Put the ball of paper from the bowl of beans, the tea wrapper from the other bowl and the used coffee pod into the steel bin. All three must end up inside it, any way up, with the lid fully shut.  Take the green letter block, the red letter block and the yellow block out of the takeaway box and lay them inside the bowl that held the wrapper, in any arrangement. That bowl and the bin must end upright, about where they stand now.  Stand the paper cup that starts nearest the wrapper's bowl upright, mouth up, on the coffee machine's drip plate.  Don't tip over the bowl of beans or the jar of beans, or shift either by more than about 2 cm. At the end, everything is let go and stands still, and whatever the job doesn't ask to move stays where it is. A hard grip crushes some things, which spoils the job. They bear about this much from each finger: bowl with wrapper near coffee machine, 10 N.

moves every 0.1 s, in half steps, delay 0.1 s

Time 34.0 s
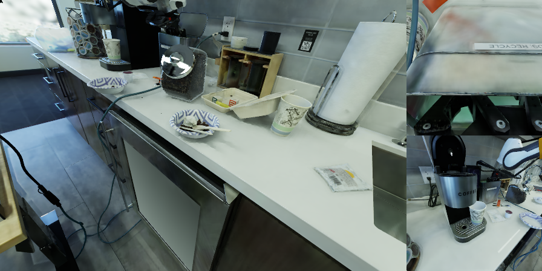C536 R471537497530590531429500570052e383469379

R498492501
R498490500
R498488500
R498488500
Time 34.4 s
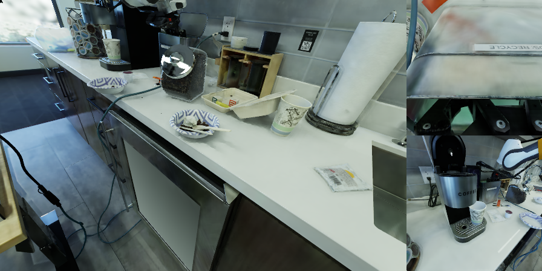C536 R471538497530590531429500570052e384469379

R498490501
R498494501
hold
hold
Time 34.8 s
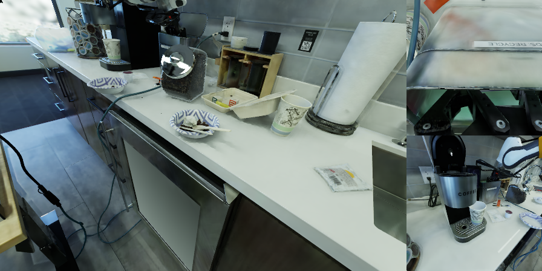C536 R471536497530591530429500570052e383470379

hold
hold
hold
hold
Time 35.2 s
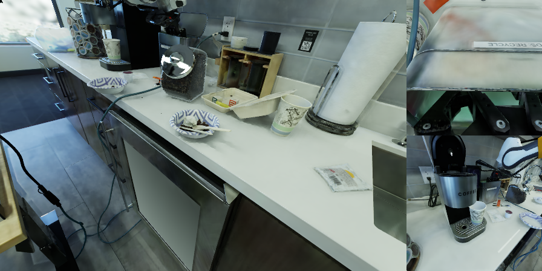C536 R471537497529591530428500570052e383470379

hold
hold
R500498500500500502517
R500500500500500502517
R500500500500500500517
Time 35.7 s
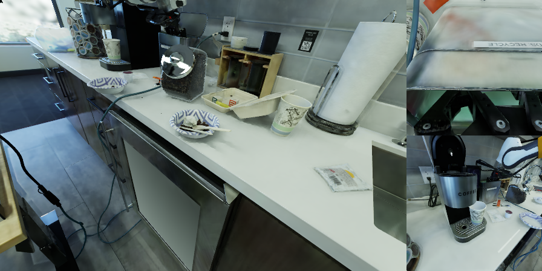C536 R471537497529591530428500570054e383470379

R500500500500500500511
hold
hold
hold
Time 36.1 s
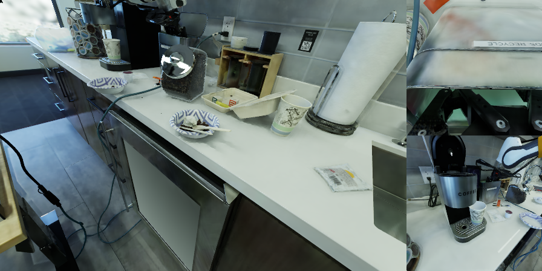C536 R471536497529591529428500570069e383470379

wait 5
R493452494503500497500
R484404490508500492500
R474370479511500490500
R465354466511500488500
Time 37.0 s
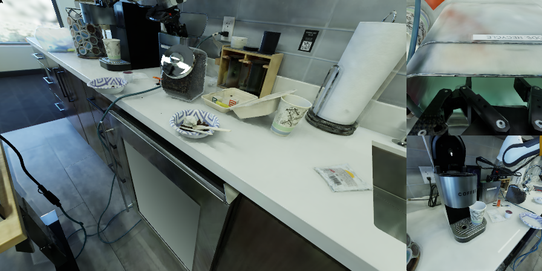C536 R471531498530590532428500570068e382468378

R457380440506500493500
R453410418
R454448398496502499500
R455472383495502503500
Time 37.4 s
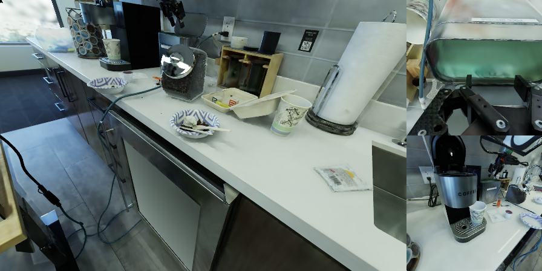C536 R467512494533587535428499569068e378456372

R457484376493502502500
R463492402
R463494400495494503500
R464494398495490503500
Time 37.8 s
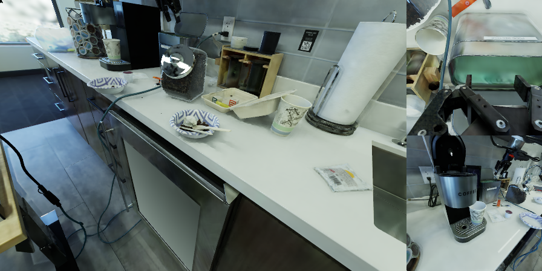C536 R464508481532589532429501570068e373446363

R466494388495486503500
R470494381493482502500
R471494377491476502500
R471496377491472502500
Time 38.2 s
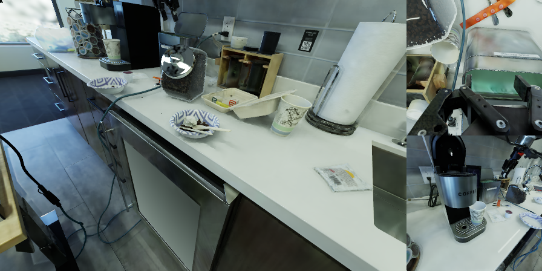C536 R463507468529591530424503565068e369440355

R473500380491468504500
R473502380489466503500
R474504382487464503500
R476506383487462503500
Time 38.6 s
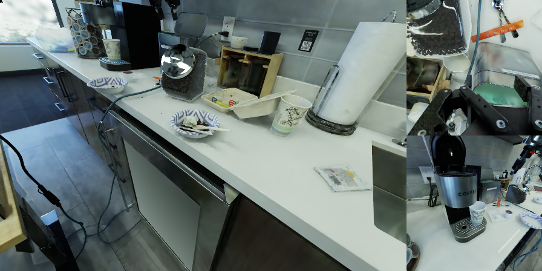C536 R464506453523593529415505552068e366435347

R477506385487460501500
R480506384487460501500
R482504384487460501500
R482504384487460501500
